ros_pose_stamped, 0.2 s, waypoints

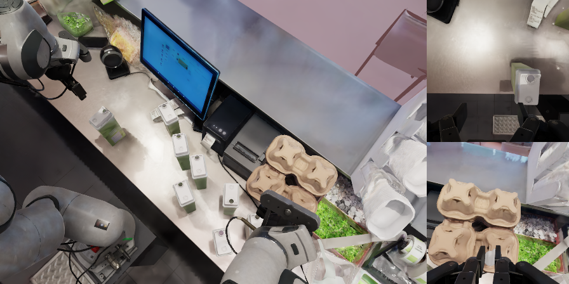R 378 -94 364, 70 1 -71, 16 -97 15, 17. L 239 658 285, 0 0 -100, 0 -100 0, 71. Camera 155 -29 1106, 28 26 -92, 67 -74 0
right_pose: {position: {x: 0.3776, y: -0.0941, z: 0.3640}, orientation: {x: 0.919, y: 0.106, z: 0.378, w: 0.040}}
right_gripper: {position: 0.0173}
left_pose: {position: {x: 0.2386, y: 0.6584, z: 0.2854}, orientation: {x: -1.000, y: -0.002, z: 0.000, w: 0.001}}
left_gripper: {position: 0.0709}

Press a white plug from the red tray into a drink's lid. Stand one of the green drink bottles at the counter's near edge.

right_pose: {position: {x: 0.4206, y: -0.0397, z: 0.3901}, orientation: {x: 0.879, y: 0.164, z: 0.424, w: 0.142}}
right_gripper: {position: 0.0001}
left_pose: {position: {x: 0.2387, y: 0.6583, z: 0.2855}, orientation: {x: -1.000, y: -0.002, z: 0.000, w: 0.001}}
left_gripper: {position: 0.0711}
